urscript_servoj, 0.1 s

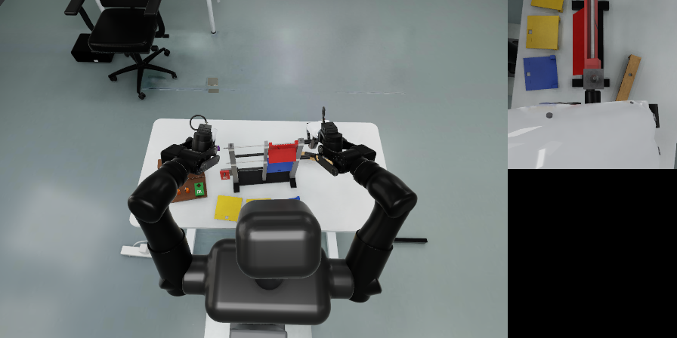R joints 136 -22 -53 82 -19 10 -23, 504 -163 299, 0 33 -94, 99 11 4, 17, tips -54 118 196, -56 173 188, -64 128 153, -84 130 144, -104 131 134. L joints -147 20 64 -89 11 -18 23, 459 204 307, -3 -27 -96, 99 11 -6, 17, tips 38 129 191, 45 178 196, 56 130 159, 76 134 150, 96 137 141. Camera -93 30 1190, 47 2 -88, 3 -100 -1
servoj([2.3717, -0.3919, -0.9336, 1.4245, -0.3270, 0.1782, -0.4061]) # right
rq_move(210) # right
set_thumb([-0.054, 0.118, 0.196]) # right
set_index([-0.056, 0.173, 0.188]) # right
set_middle([-0.064, 0.128, 0.153]) # right
set_ring([-0.084, 0.130, 0.144]) # right
set_little([-0.104, 0.131, 0.134]) # right
servoj([-2.5594, 0.3455, 1.1088, -1.5613, 0.1994, -0.3056, 0.4028]) # left
rq_move(209) # left
set_thumb([0.038, 0.129, 0.191]) # left
set_index([0.045, 0.178, 0.196]) # left
set_middle([0.056, 0.130, 0.159]) # left
set_ring([0.076, 0.134, 0.150]) # left
set_little([0.096, 0.137, 0.141]) # left

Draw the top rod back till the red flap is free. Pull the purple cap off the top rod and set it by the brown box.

servoj([2.3841, -0.3762, -0.9626, 1.4244, -0.3084, 0.1724, -0.3865]) # right
rq_move(255) # right
servoj([-2.5746, 0.3582, 1.1147, -1.5690, 0.2057, -0.3156, 0.3998]) # left
rq_move(255) # left
